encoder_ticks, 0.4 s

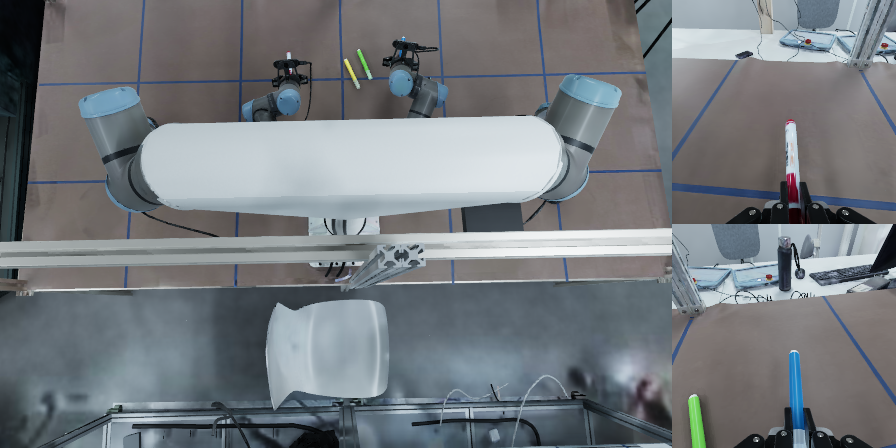R joints 32 -60 86 -66 67 77, 629 -230 90, 69 -13 -71, -19 -98 -1, 14. L joints -27 -121 -86 -117 -65 -74, 585 186 71, 70 6 -71, 8 -100 0, 14. Camera -269 26 1637, 18 0 -98, -3 -100 -1
2415,1366,3028,1297,2811,2920,14,1736,672,1065,716,1307,1207,14

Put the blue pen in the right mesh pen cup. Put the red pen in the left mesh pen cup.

2415,1366,3028,1297,2811,2920,0,1673,717,1027,803,1227,1345,0
